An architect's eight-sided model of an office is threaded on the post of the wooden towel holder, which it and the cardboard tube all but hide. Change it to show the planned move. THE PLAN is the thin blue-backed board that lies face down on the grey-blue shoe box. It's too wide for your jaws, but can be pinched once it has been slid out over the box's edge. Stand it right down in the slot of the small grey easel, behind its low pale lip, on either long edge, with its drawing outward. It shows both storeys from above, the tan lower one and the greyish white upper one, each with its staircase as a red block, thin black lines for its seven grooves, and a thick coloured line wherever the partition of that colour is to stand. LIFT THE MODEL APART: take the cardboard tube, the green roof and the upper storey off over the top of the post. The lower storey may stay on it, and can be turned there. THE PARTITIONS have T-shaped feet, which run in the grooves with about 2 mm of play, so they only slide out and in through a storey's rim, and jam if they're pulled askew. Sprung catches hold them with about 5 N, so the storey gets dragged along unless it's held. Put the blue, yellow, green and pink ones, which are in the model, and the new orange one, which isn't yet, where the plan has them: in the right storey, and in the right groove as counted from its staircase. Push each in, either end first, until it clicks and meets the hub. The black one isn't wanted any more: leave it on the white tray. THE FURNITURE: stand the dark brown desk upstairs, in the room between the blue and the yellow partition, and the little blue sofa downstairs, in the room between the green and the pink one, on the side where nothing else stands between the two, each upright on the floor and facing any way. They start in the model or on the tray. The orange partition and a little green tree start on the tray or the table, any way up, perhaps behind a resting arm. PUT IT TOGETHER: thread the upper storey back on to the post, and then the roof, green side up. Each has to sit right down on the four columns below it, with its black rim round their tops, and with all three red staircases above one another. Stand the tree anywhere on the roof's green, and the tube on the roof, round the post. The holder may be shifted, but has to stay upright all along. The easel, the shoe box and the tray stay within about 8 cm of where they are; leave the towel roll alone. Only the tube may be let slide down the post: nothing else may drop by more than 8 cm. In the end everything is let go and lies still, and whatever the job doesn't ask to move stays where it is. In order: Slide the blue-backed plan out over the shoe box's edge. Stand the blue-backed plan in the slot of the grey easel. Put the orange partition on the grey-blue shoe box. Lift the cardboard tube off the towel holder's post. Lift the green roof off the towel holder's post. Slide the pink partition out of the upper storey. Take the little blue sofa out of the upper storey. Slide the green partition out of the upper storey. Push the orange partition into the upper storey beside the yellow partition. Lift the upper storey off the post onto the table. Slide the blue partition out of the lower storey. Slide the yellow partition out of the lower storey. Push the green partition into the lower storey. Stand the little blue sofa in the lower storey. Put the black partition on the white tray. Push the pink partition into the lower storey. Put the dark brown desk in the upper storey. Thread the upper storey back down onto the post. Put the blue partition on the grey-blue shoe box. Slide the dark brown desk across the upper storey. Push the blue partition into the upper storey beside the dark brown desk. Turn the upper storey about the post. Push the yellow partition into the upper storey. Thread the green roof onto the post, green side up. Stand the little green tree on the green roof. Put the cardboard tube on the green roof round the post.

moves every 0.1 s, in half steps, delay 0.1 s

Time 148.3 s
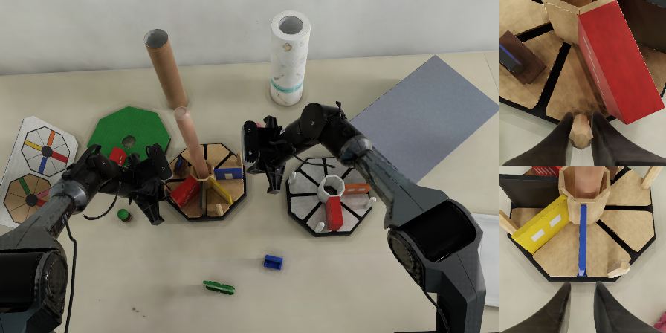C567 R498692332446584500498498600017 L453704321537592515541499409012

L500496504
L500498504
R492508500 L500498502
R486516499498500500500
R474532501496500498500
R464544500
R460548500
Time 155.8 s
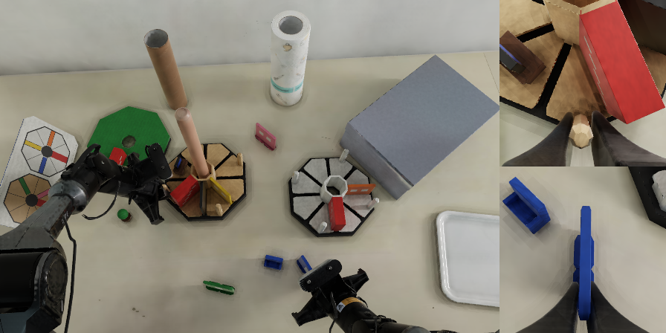C567 R532712274473583548586498551009 L452703322537592516541499409012

R500504494498498498508
R498496502
R498494504
R498494504
R500486498506500504500
R504476492512500509500
R513452481523500515500
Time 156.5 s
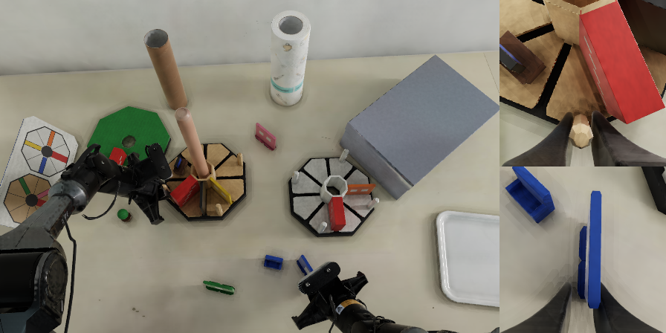C567 R531711271470582548584499554017 L452703322537592516541499409012

R523434473531502521500
R514434467521498529500
R502442466507490532500
R463456486491484530500
R430466505481482525500
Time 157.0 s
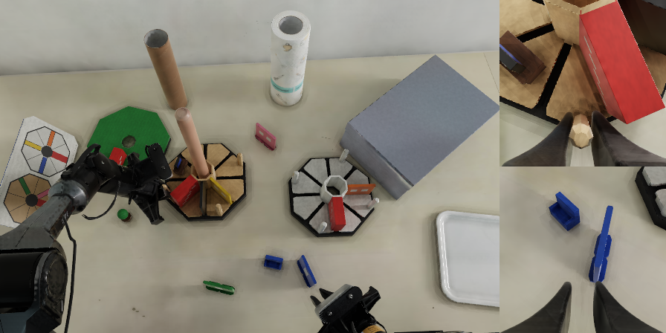C567 R531700265454572553581509558017 L452703322537592516541499409012

R404478546481484515500
R384480575484488507500
R393492605488490495500
R404500622491492488500
R420504632495490482500
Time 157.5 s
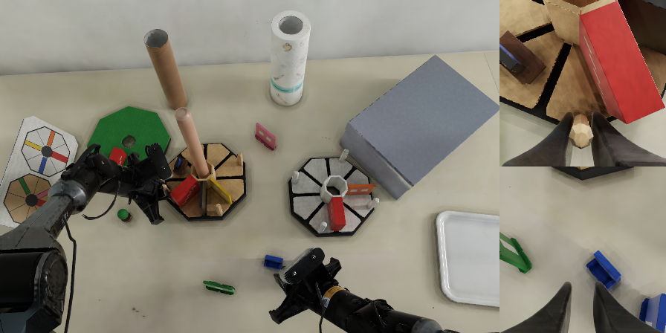C567 R510698281448575540576520561017 L452703322537592516541499409012

R426502639497488480500
R437492617501482480500
R458486588507486478500
R460476592511486472500
R466470583513488475500
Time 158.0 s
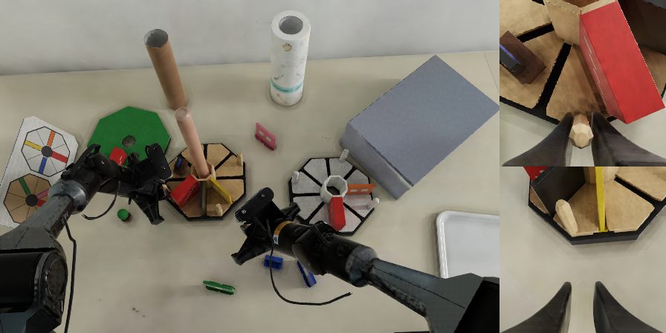C567 R496697304455582536572510569017 L452703322537592516541499409012

R469462573513488479500
R486474541509494486500
R499488522504498492500
R506498510
R506500508
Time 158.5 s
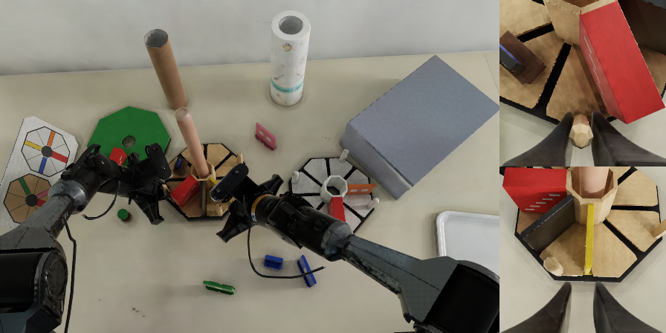C567 R491693312460584537568500573017 L452703322537592516541499409012

R504496508
R504496508
R502496508
R502496508
R500498504
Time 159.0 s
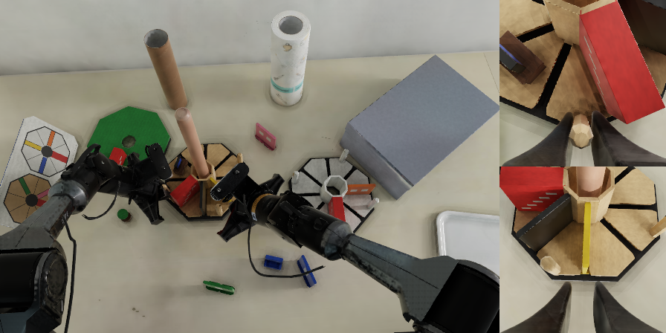C567 R491692312461584538569500573017 L452703322537592516541499409012

hold
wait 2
R496508506
R492516510
R483532519498500500500
R475542527
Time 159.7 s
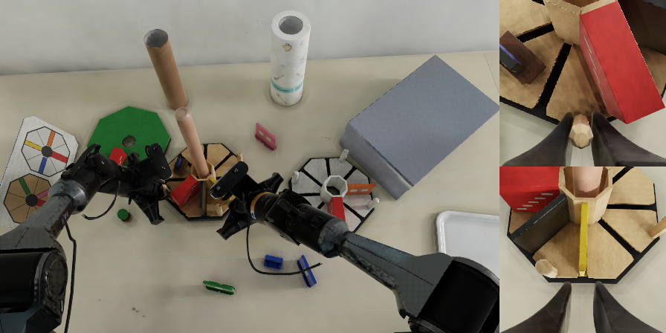C567 R491695314462585537569499572017 L452703322537592516541499409012

R469546529
R469544527
R473532521
R479520517
R488502509502500504483
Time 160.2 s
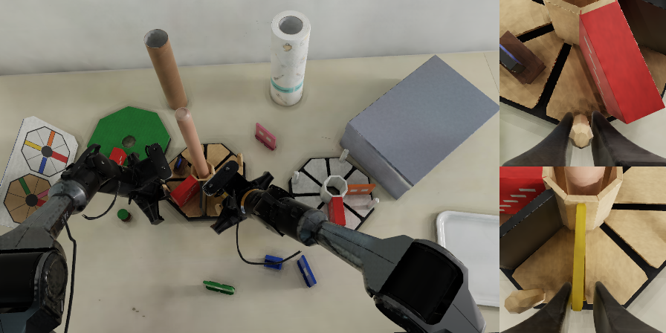C567 R487705318463586536569499572017 L452703322537592516541499409012

R494490504502500504483
R496490502502500504495
R498490504502500502495
R502494498500502502495
R504496494
R513502485496504498495
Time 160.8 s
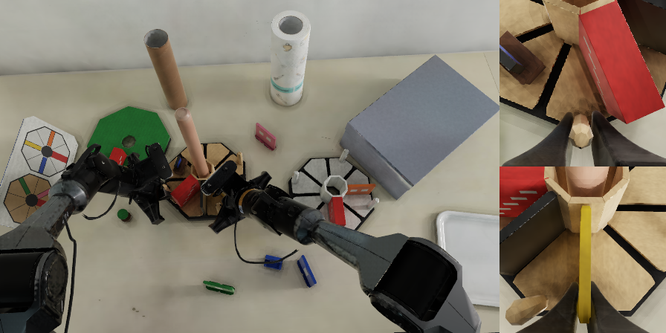C567 R486705318463585536569500572006 L453703322537592516542499409012

R519508475492504494495
R532510465492504494495
R542512456490502492495
R552512448492502492495 L496500504
R557512445494500494495 L496500506
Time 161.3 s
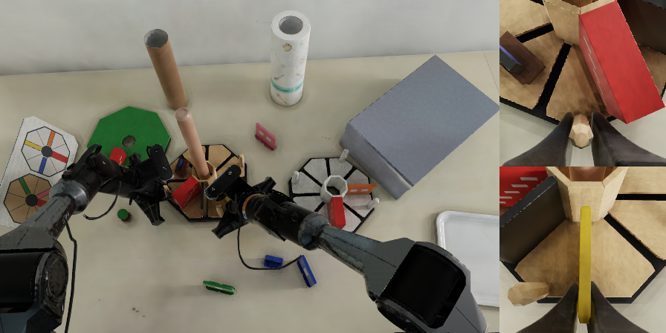C567 R490705314464587535571501571006 L453703321537592515540498408012

R558510447498500498495 L496500504
R558506449502498500495 L498500504
R546500460506496504495 L498500504
R535496472508496506495
R519494483506496506495
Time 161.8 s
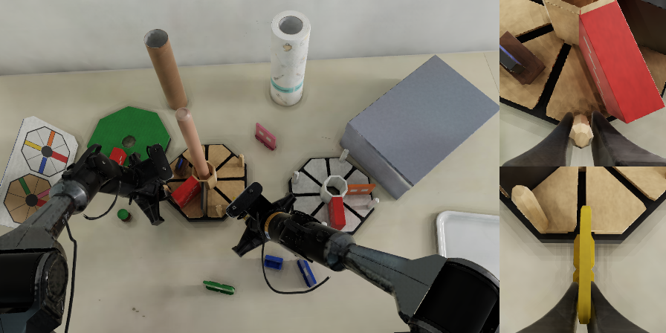C567 R500706305464586536570499572006 L453703321537592515540499408012

R506492492504498506495
R500488498504498506495
R498488500
R498492498
R498492498
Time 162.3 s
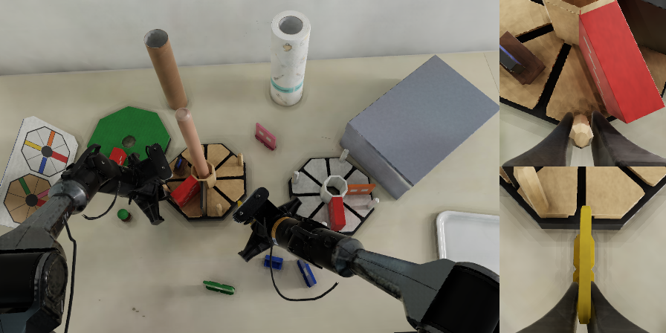C567 R501706305463585537569499572006 L453703321537592515541499409012

R498494498
R500496500
hold
hold
hold
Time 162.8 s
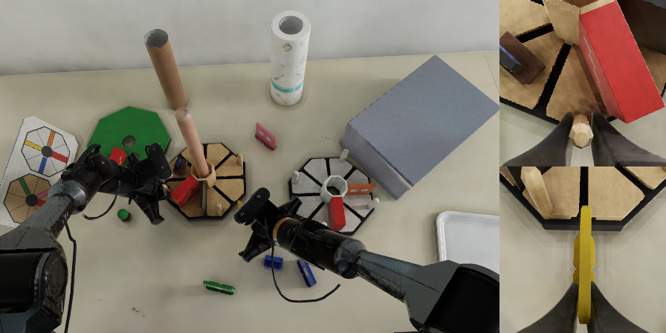C567 R501705304461584537569500573006 L452703322537592516541499409012

hold
R500494494498498500495
R499486488
R478476463496484496495
R459470440494472492495
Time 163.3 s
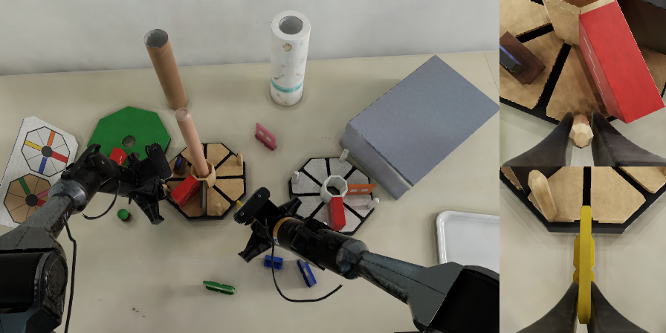C567 R501703304460584536568500573006 L452703322537592516541499409012

R419474424494456490495
R388474421496448492495
R369488426500444494495
R365508430500446494495
R367524434500448496495
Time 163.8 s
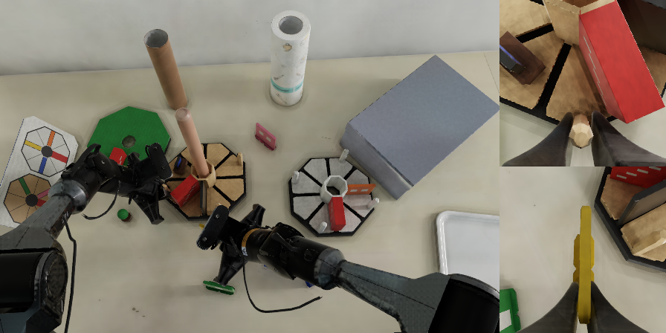C567 R479698290453586521540499592006 L452703322537592516541499409012

R367530436500448496495
R369532436500448500495
R371534434500450502495
R395540441498458504495
R418546450496466502495
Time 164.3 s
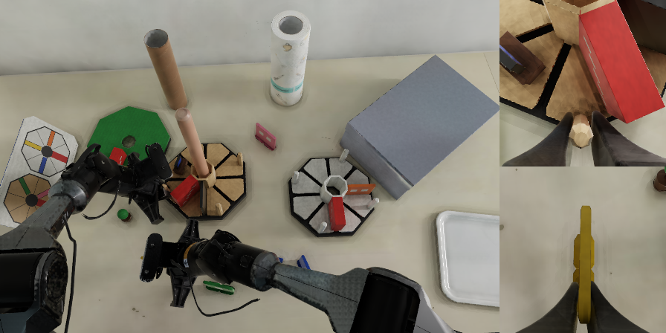C567 R452704280447584505507498600006 L452703322537592516541499409012

R456550466496478500495
R479550477496488498495
R491540484498494498495
R492526490
R490514492
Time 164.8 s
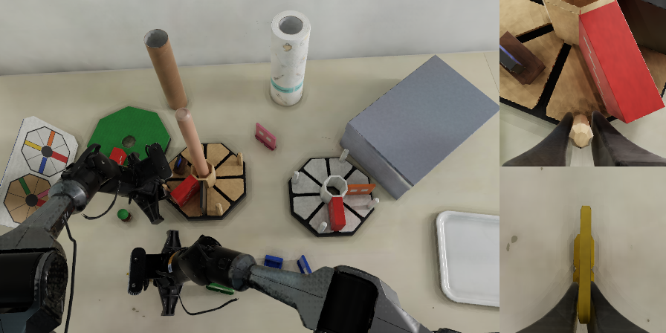C567 R447712277446584500499500600006 L452703322537592516541499409012

R492510490
R494510490
R495510488
R495510488
R496510490
R498510492
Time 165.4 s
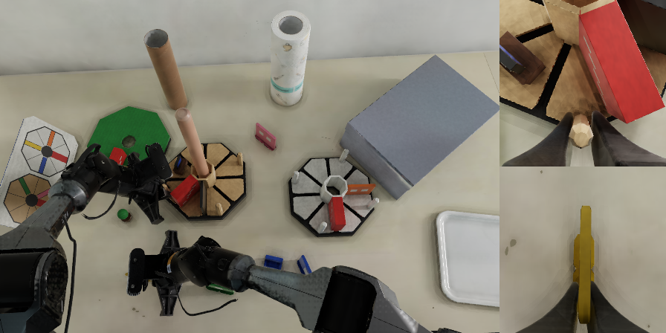C567 R446712276446584500498499600006 L452703322537592516541499409012

R500508494
R502508494
R504508496
R504508496
R504506496
R502506496
R502506496
R502506496
R502506498
R502506498
R502506498
R502504498
R502504498
R502504498
R502504498
R502504498
R502504498
R502504498
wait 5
R502502498500500500514
R502502498500500500512
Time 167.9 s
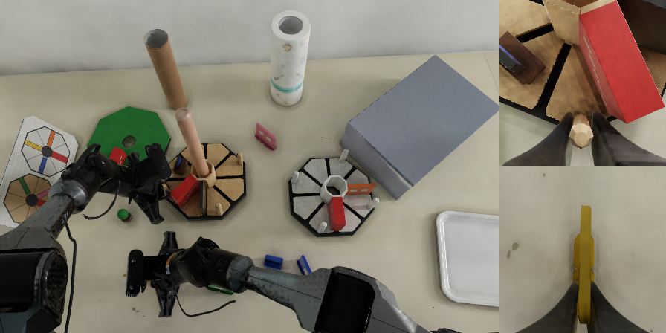C567 R446712276446584499498499600009 L452703322537592516541499409012

R502502500500500500508
R500490506
R500490506
R500492506
R506484506
R512476507
R528454505
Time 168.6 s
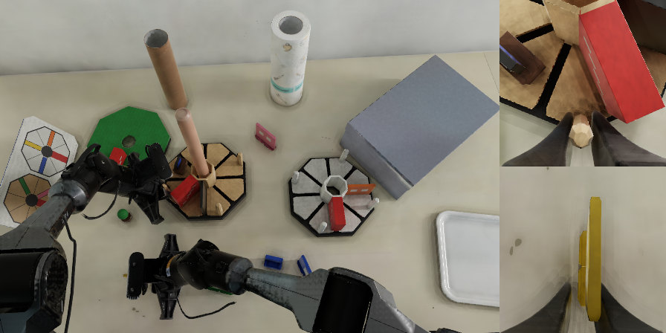C567 R447713275447585499497500600017 L452703322537592516541499409012

R538430508
R548414504510506500500
R552400510518512503500
R563402513528522505500
R568410511534526510500
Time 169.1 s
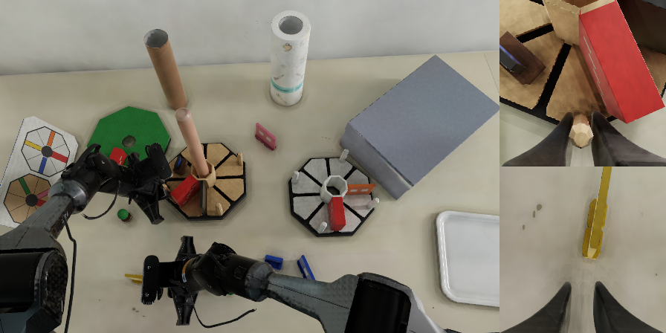C567 R461704272453588504502496600017 L452703322537592516541499409012

R572418509531526517500
R574422509529524525500
R574432505519518533500
R572440499510514537500
R563456489498508534500
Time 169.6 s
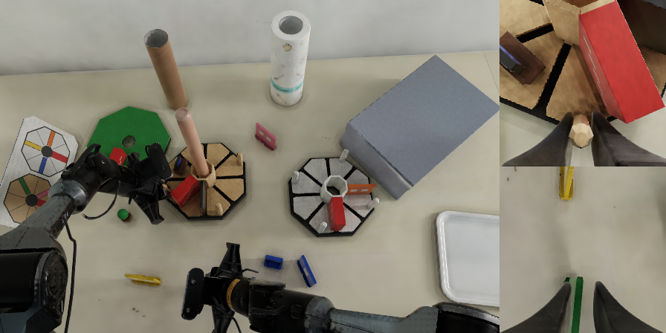C567 R482697272450583526519481596017 L452703322537592516541499409012

R557470483491504532500
R543486484483502525500
R537496490477502521500
R518494497479502517500
R504490500481500513500
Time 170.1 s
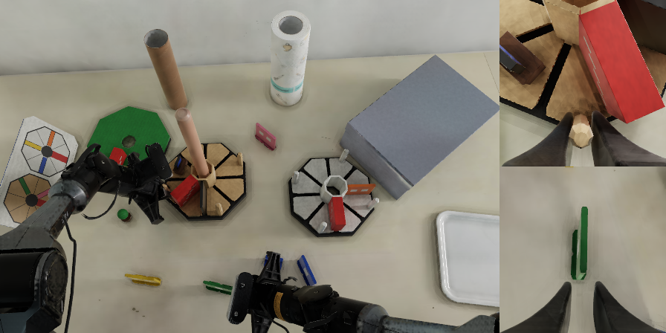C567 R495701268444580519524494597017 L452703322537592516541499409012

R492480502489498512500
R488476503496498510500
R486476503500498508500
R488476505500500508500
R488476505502500508500
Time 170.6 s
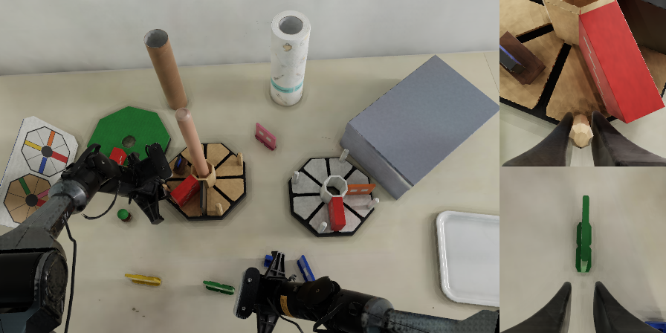C567 R496701267442580515524499597017 L452703322537592516541499409012

R486474507502500508500
R486476507502500508500
R488480505502500508500
R490484504
R494490502
